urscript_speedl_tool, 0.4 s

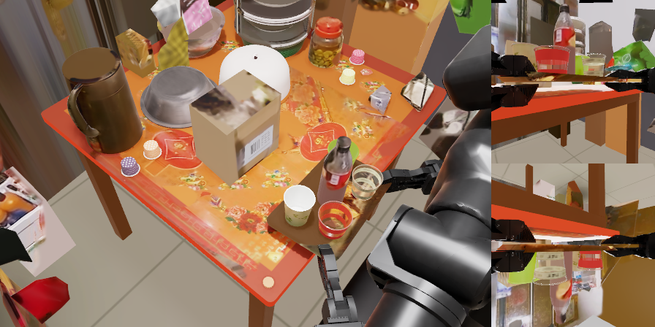R 344 885 654, -99 1 -11, -1 -100 1, 11. L 182 885 458, -10 1 100, 1 100 -1, 11. Camera 921, 0 78 63, 100 0 0

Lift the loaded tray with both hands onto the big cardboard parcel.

speedl(in_tool([-0.058, 0.136, 0.059, -0.01, -0.02, -0.01]), a=5) # right
rq_move(255) # right
speedl(in_tool([-0.062, -0.138, 0.061, 0.00, 0.02, 0.00]), a=5) # left
rq_move(255) # left
